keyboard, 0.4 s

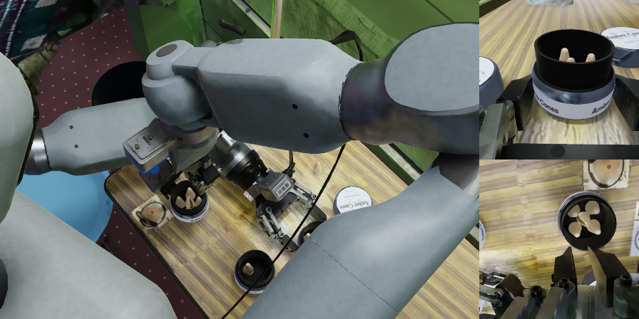R -67 881 392, 0 100 0, -64 0 77, 16. L 131 946 318, 70 27 -66, -69 1 -73, 62. Camera 960, 0 89 45, 100 0 0

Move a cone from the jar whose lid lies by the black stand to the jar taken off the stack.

R> a7 f1 w8 q1 L> x7
